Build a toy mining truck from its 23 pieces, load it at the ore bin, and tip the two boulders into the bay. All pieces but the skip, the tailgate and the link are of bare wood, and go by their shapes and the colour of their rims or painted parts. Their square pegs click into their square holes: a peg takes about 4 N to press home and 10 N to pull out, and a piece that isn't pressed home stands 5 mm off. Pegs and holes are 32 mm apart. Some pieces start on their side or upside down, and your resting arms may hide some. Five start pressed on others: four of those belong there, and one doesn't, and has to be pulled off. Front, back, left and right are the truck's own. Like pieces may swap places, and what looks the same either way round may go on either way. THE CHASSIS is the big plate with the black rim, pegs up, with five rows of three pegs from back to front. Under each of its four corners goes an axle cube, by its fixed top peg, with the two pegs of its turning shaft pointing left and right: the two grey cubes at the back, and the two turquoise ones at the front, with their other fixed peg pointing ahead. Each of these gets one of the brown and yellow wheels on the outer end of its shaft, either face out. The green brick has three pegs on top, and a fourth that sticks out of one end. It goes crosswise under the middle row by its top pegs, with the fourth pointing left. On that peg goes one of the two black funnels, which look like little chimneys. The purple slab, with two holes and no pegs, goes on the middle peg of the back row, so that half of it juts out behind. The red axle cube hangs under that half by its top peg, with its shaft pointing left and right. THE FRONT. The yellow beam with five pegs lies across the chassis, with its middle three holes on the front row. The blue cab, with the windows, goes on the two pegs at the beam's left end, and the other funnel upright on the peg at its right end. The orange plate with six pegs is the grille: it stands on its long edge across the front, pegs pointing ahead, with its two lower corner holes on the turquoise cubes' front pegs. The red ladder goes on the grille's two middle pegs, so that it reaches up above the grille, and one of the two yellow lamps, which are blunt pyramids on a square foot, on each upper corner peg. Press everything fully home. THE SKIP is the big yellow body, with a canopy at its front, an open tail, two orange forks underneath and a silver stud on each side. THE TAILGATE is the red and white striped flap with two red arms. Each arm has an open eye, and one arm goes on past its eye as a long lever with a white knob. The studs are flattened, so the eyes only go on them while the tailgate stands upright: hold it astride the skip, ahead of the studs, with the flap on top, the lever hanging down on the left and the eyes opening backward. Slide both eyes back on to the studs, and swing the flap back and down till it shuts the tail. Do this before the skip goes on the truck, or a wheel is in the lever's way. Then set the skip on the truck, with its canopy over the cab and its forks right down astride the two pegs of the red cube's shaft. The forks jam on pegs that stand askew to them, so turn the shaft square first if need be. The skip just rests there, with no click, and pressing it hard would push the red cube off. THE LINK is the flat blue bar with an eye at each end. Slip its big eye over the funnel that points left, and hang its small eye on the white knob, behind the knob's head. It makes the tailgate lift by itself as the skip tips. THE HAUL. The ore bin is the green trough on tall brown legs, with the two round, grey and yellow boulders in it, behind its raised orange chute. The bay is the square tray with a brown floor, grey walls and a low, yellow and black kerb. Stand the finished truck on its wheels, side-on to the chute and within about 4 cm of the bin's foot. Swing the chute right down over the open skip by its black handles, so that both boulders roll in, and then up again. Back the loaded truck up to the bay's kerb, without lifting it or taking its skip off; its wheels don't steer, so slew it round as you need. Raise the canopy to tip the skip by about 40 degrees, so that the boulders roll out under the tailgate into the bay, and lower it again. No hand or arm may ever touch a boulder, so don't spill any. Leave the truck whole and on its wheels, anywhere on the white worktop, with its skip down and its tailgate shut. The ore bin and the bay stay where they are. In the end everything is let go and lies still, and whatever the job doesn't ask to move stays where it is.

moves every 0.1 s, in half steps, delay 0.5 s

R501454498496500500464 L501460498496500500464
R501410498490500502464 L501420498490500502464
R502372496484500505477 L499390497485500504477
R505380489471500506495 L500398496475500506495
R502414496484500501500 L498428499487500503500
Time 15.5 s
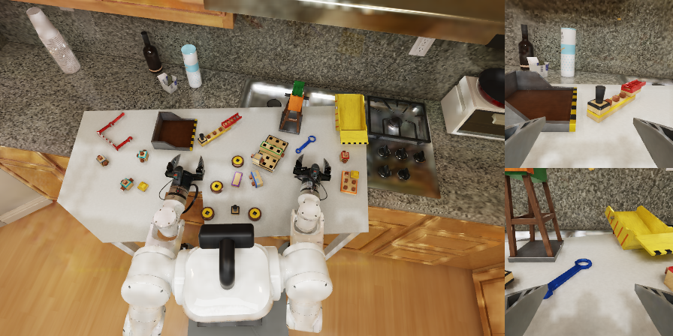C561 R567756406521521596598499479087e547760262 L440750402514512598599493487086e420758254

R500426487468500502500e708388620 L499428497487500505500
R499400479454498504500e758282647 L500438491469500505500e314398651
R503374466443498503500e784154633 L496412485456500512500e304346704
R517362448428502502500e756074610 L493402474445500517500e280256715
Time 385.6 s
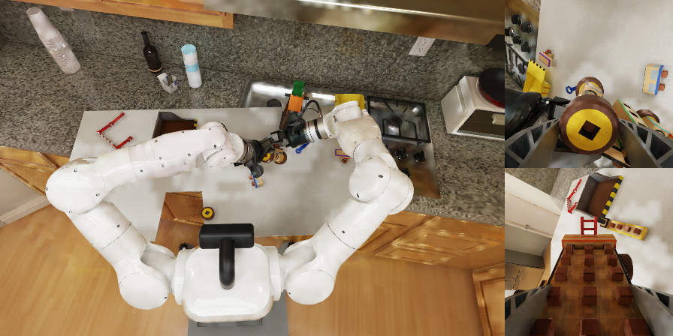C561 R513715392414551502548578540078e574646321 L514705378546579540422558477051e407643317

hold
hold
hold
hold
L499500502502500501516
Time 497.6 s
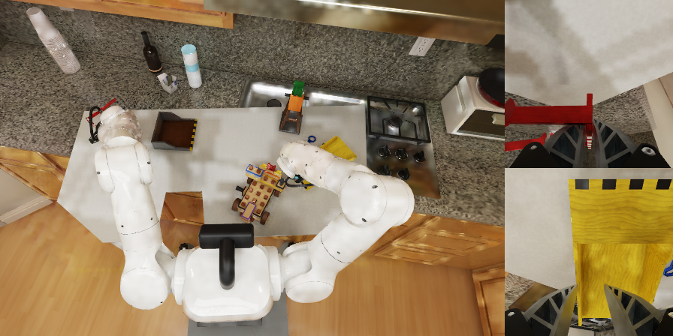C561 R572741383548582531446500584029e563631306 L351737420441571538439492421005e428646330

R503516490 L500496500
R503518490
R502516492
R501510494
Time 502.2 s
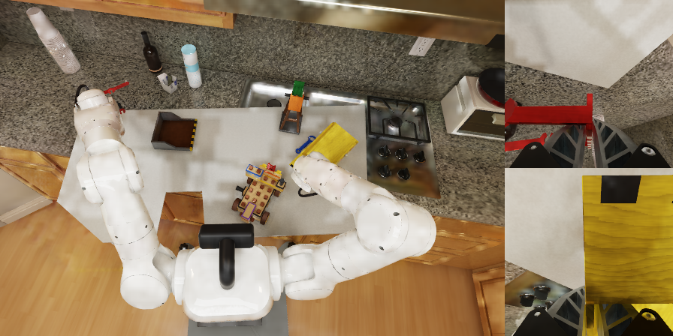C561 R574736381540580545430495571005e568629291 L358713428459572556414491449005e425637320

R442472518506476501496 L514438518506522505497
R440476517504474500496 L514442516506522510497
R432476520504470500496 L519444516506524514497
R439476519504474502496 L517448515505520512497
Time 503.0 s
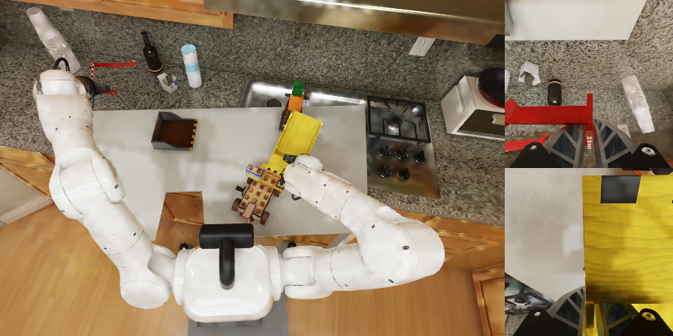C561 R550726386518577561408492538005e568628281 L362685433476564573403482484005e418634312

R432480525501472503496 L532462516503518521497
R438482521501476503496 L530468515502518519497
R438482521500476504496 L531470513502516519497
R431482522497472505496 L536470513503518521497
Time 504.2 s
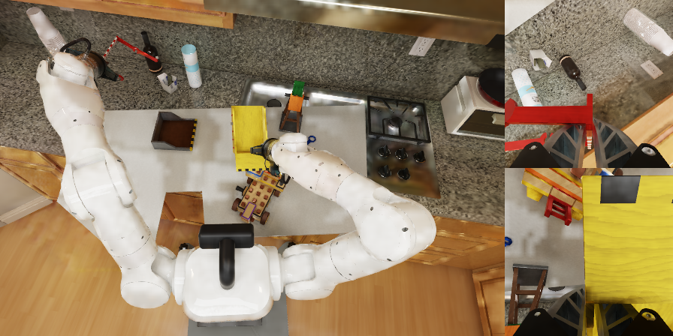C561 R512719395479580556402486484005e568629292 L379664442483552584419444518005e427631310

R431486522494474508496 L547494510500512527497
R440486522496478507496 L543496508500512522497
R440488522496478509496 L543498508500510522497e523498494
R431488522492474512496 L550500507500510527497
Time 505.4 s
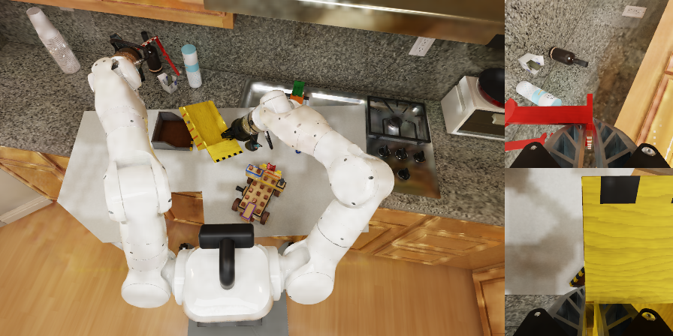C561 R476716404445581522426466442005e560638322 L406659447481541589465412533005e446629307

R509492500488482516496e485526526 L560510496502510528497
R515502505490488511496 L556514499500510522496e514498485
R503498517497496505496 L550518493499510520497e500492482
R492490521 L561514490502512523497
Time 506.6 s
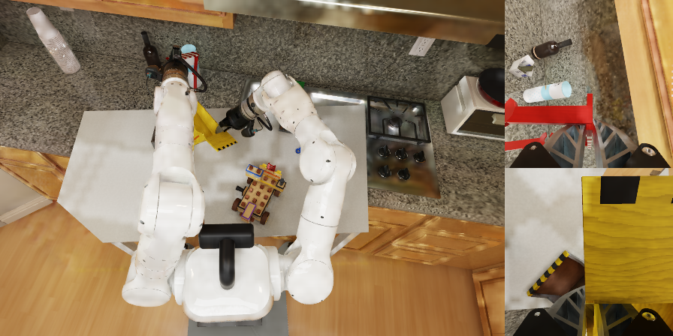C561 R468717409430572495449446433005e548652339 L439665444482530594521408534005e463629298

L534512468501508512497
L536510453504508515497e490490462
L544520446504508515497e480486459
L532514462501506507497
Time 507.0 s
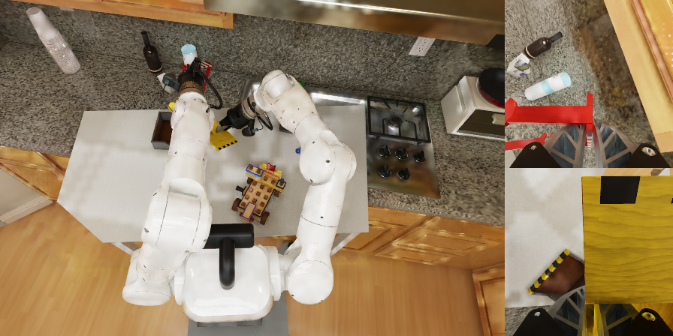C561 R468716410430571496449446433005e547651339 L451669439484526595538413530005e466629292

Re480490495 L521510466500504504497
Re478490494 L511502463502504505497e468486475
L511502465502504505497e454484480
L511504472
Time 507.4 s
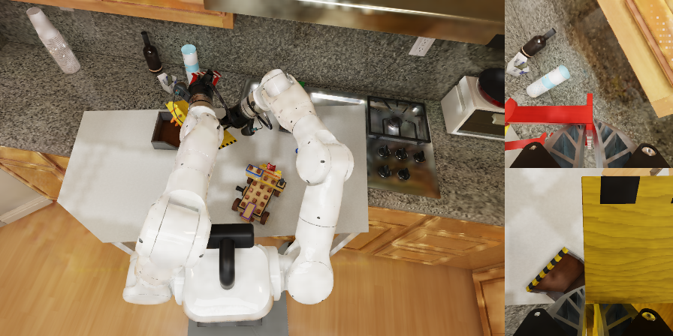C561 R468715410430571496449446432005e545650338 L459672431487523596549417527005e466628286

L511504477502502501497
L507500481e467492495
L503500484502502501497e460490500
Re482492496 L506504487
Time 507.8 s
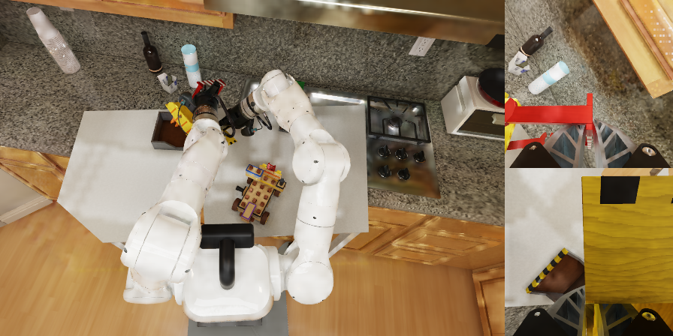C561 R468716410430571496449446433005e543649338 L463673424489522597554419524005e462626280

Re480492495 L507508486
L507498486501500503497
L504496491e478496500
Le475494506
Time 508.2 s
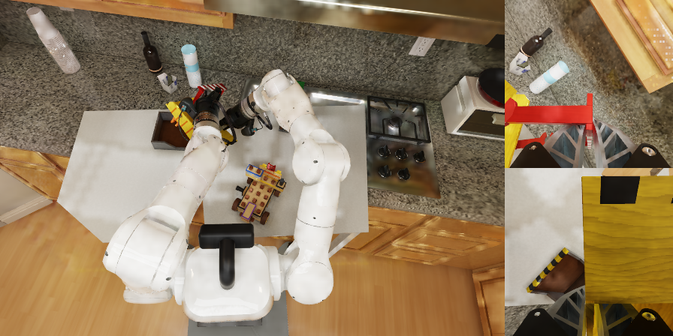C561 R468716410430571496449446433005e542649338 L464673419490520597555420523005e457624277

L502504501
L503504499
hold
hold
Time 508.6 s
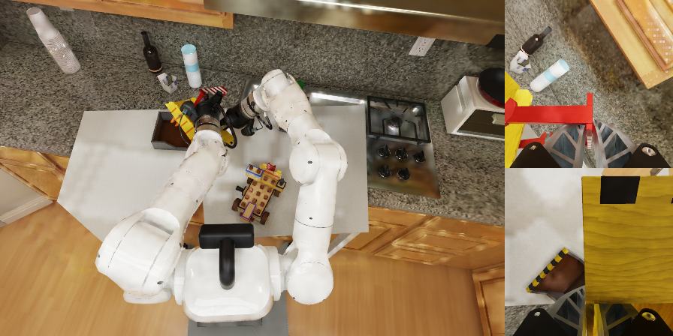C561 R468716410430571496449446433005e540648337 L465674417490520597556420522005e454624276

hold
hold
L496502494
L493504488501498498497
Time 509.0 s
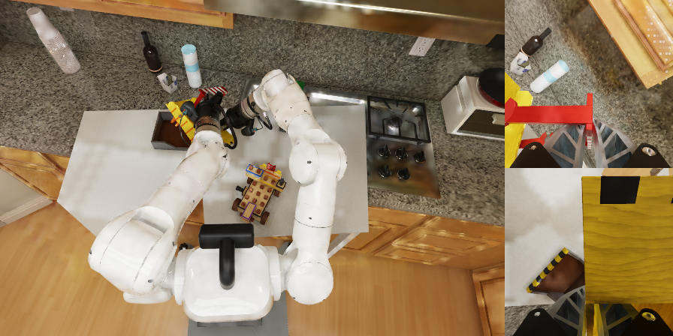C561 R468716410430571496449446433005e540648337 L465674416490520597556421522005e452623277

L489504486
L495500491
L495498491501498498497
L494498490e485498495
L493500488501498498497e483498494
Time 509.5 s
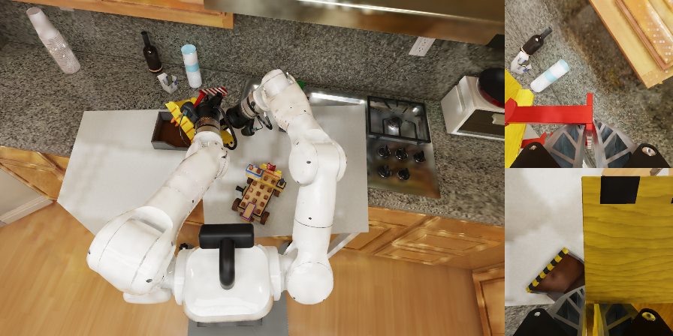C561 R468716410430571496449446433005e540648337 L465675416490520597556420523005e451623277

L493502488
L497502492
hold
hold
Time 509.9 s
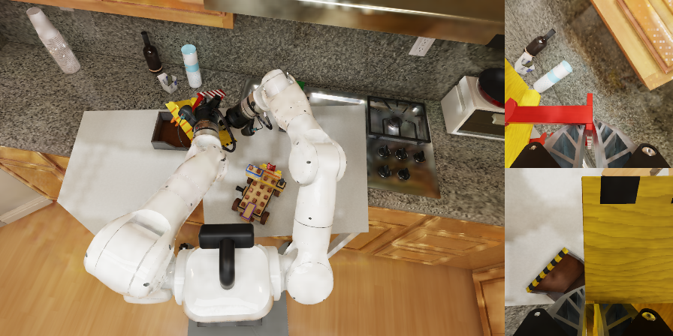C561 R468716410430571496449446433005e540648337 L463675414489520597555420523005e451623275

hold
L496498498
L494500499
L494504499
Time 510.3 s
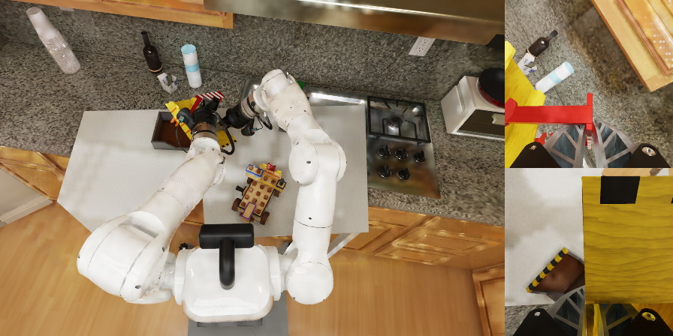C561 R468716410430571496449446433005e540648337 L462676412488520597554419523005e448623274

L494506499
L494508499
L494508499
L490512497
L488516496
L490514497
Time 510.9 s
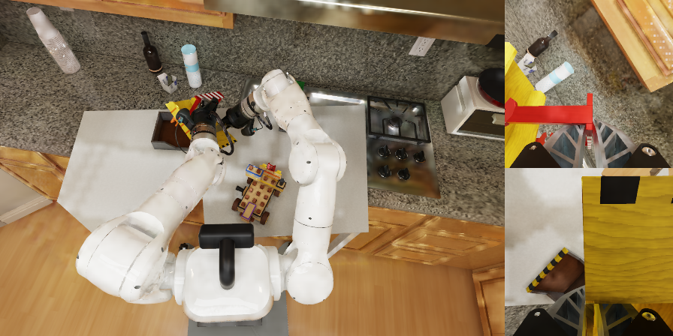C561 R468716410430571496449446433005e540648337 L462676412489520597554419523005e448623274

L492514498
L492514498
L490516497
L490516497
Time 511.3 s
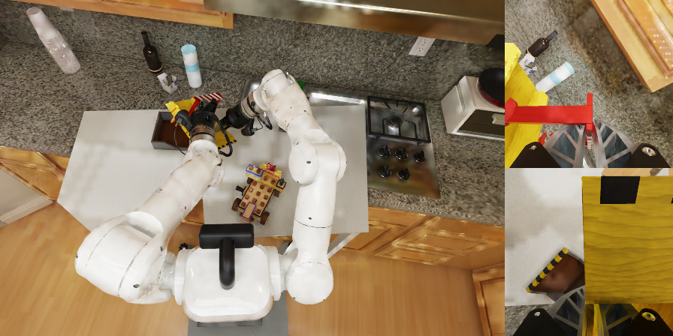C561 R468716410430571496449446433005e540648337 L461677411489519597554419522005e448623274

L490514497
L492510498
L496504500
hold
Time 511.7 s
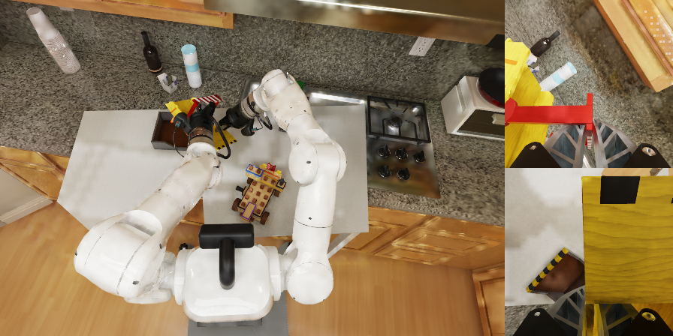C561 R468716410430571496449446433005e540648337 L460679411489520597554419523005e447622275

hold
hold
L493502505
L488500510
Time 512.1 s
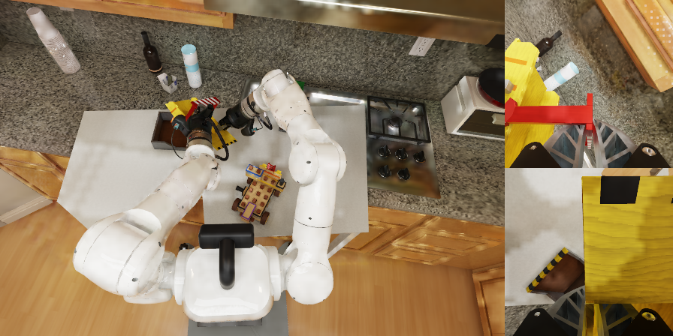C561 R468716410430571496449446433005e540648337 L458681410489520597554419523005e447622276

L489496513
L491494513
L492494512
L490494511
L490494511
L490496511
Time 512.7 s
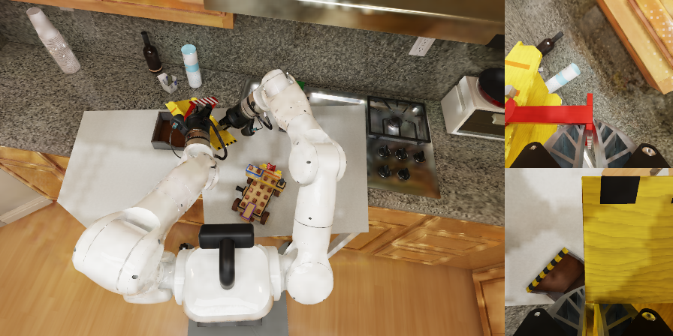C561 R468716410430571496449446433005e540648337 L457681411488520597554419523005e446622276

L490496511
L489496513
L491496509
L491496505
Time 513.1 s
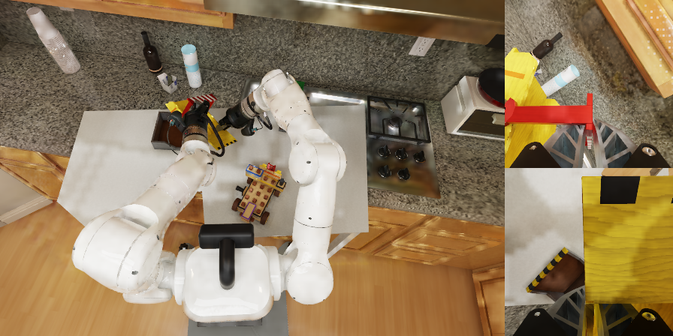C561 R468716410430571496449446433005e540648337 L455680414488520597554419523005e446622278

L492496503
L492496503
L492496503
L493496501
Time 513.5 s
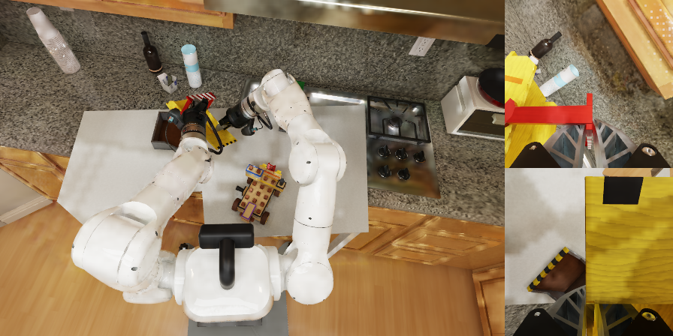C561 R468716410430571496449447433005e540648337 L454680415489520597554419523005e445622279

L495496502
L495496502
L495496502
L495496502
L495496502
L495496502
L495496502
L495496502
L491496505
L488494507
L488494505
L491494505
L492496503
L492496503
L493496501
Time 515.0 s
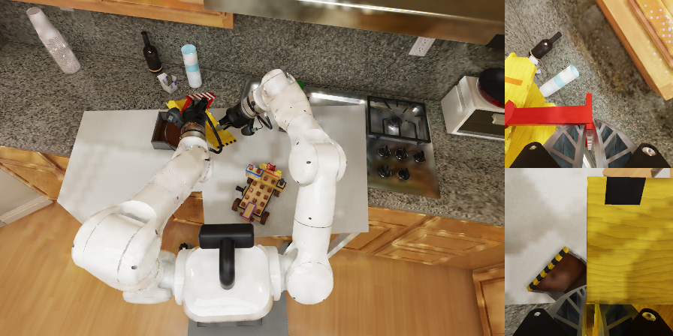C561 R468715410430571497449447433006e540648337 L454680416489521597554419523005e445622279

L493496501
L493496501
L493496501
L493496501
L493496501
L493496501
L493496501
L493496501
R499504497501504503496 L488496507493490488496
R495506497504506506496 L483496512485484477496
R496508498505506509496 L484494514485482472496
R496508498505506509496 L484496514485480472496
R496506496504506506496 L487496513485482477496
R495504497504506506496 L489494513487486480496
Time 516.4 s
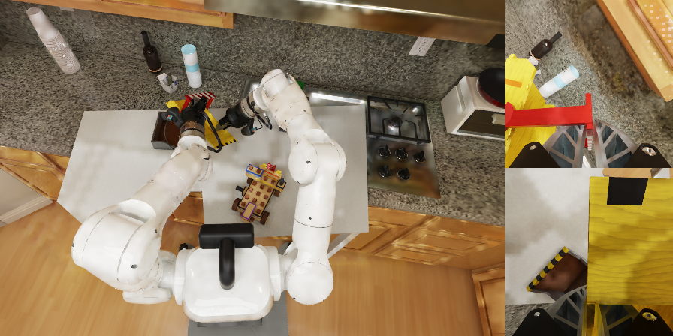C561 R468715410430571496449446433006e540648337 L453680416489521597554419523005e445622279

R495502497504504506496 L490494511492490485496
R495504497504504506496 L491498509492490485496
R493504496504504506496 L488498510490490484496
R493502496502504505496 L490496511489490486496
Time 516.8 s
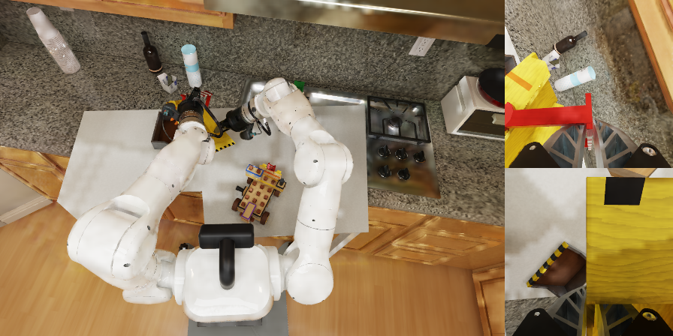C561 R466717410426568502449446433006e543646335 L450680418482534592535415539005e443622281

R497500496 L496494507495494491496
L500494504
L501496503
L501496503
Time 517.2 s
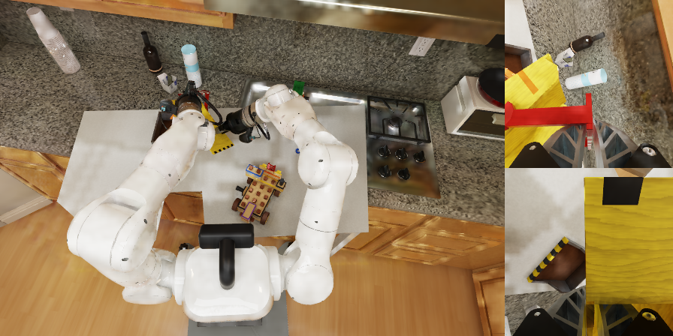C561 R466718410424565507449447433005e545644333 L447681420479545587521415549005e442622284

L501496503
L501496503
L499496502
hold
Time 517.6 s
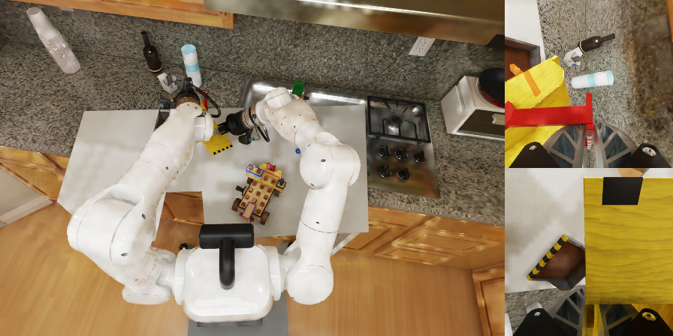C561 R465718410423563509449446433005e546644333 L446681421478550584513417554005e441622287

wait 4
R494504499503502504496 L494500504493494492496
R492506498505504507496 L488502507486488482496
R494506499505506507496 L486502511485484477496
R493506501505506507496 L486504511485484477496
R493506501505506507496 L486504511484484479496
R493506501505506507496 L486506511482484478496
R493504501507506508496 L487506509485484477496
R491504500507506508496 L487506509485484477496
R491506500505506509496 L488508507485484477496
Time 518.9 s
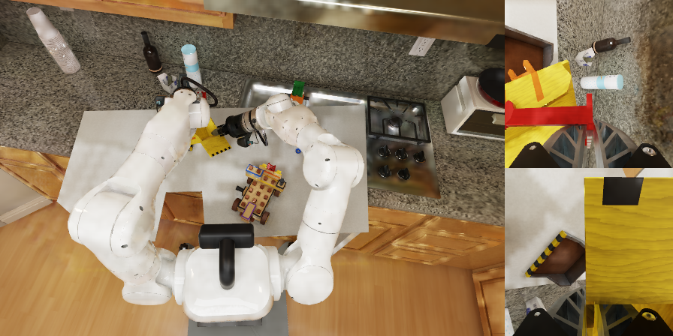C561 R464719410420559514449446433005e548643332 L444682422478560576498421562005e440623291

R491504500505506509496 L488508507485484477496
R494502499502504505496 L494504504491492487514
R496502498 L498502504497498496506
hold
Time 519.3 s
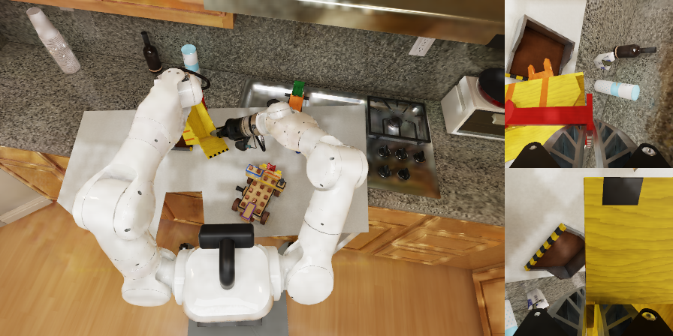C561 R462720411418553520449447433005e550643331 L440684423480573565478431569005e439625298

R501502503 L505504498
R503502504 L505502498
L505502498
L505502498
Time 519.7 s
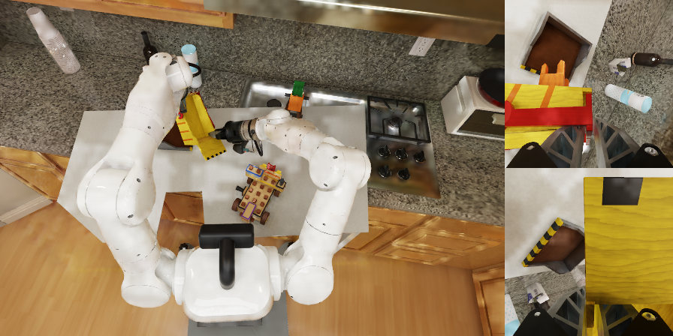C561 R461721410416549524449446433005e551643331 L438685424483580558464441572010e437627304

L506492492
L507482486
L509466478
L508462475
L506466478
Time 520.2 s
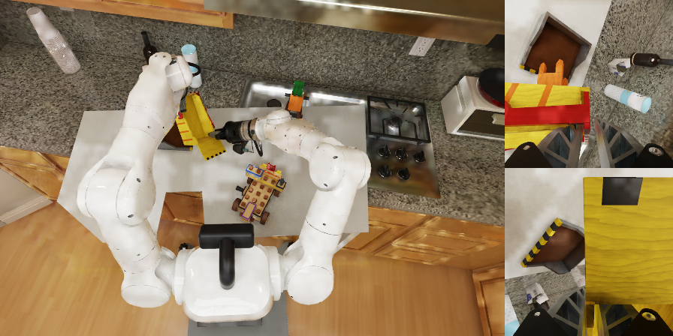C561 R461721410416549524449445433005e551643331 L438685424483580558464441572011e437627304

L504482487
L504484488
L504484487
L504482488
